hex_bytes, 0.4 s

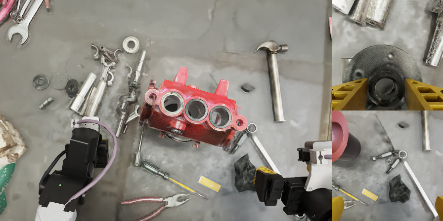R 280 494 -71, -3 89 45, 100 1 5, 94. L -155 743 -22, -3 93 38, 100 3 -1, 37. Camera 808, 7 99 10, 100 -7 0

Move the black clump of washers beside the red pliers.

8008008008008008000006078E87227B87F28DAC4B
